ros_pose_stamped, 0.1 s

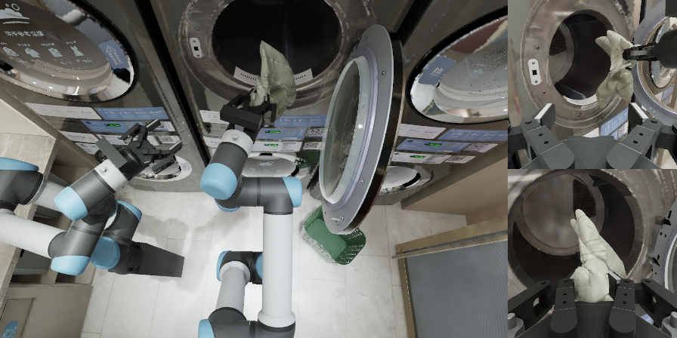R 398 -243 1557, 95 -26 -17, -26 -97 0, 24. L 289 -8 1517, 77 -64 -9, -64 -77 0, 85. Camera -64 -263 2198, 37 3 -93, 8 -100 0
right_pose: {position: {x: 0.3981, y: -0.2427, z: 1.5568}, orientation: {x: 0.758, y: -0.099, z: 0.639, w: 0.085}}
right_gripper: {position: 0.0237}
left_pose: {position: {x: 0.2893, y: -0.0079, z: 1.5168}, orientation: {x: 0.693, y: -0.251, z: 0.636, w: 0.230}}
left_gripper: {position: 0.0849}

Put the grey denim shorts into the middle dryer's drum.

right_pose: {position: {x: 0.5188, y: -0.2427, z: 1.5736}, orientation: {x: 0.742, y: -0.098, z: 0.657, w: 0.086}}
right_gripper: {position: 0.0004}
left_pose: {position: {x: 0.2893, y: -0.0080, z: 1.5166}, orientation: {x: 0.693, y: -0.251, z: 0.636, w: 0.229}}
left_gripper: {position: 0.0850}
